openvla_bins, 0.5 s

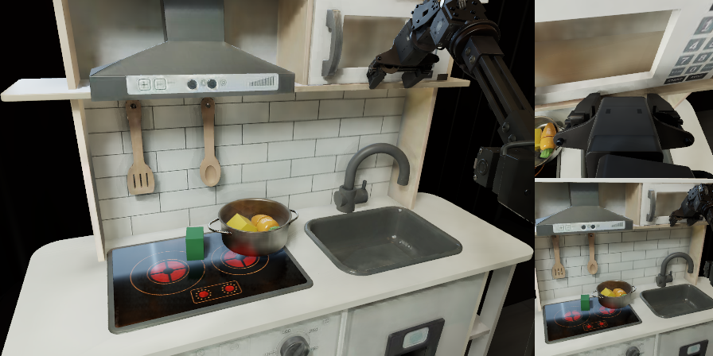R 194 -156 602, -17 30 94, 98 -7 20, 51. Camera 416, 3 -92 -38

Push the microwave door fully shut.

132 132 121 126 135 137 255
